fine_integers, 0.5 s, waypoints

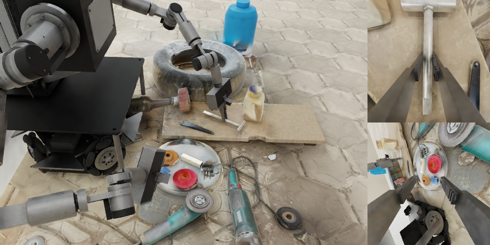R 310 -290 201, 25 67 -70, -24 -66 -71, 46. L 540 174 68, 24 -13 -96, -46 -89 0, 16. Camera 418 -939 970, -5 76 -64, 100 7 0
31006,-29004,20145,-23190,4147,-1783,4551,54001,17409,6823,29579,-7252,4154,1594

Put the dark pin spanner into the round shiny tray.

31062,-28965,20143,-23209,4139,-1851,4536,53875,17296,6069,29539,-7360,4104,2833
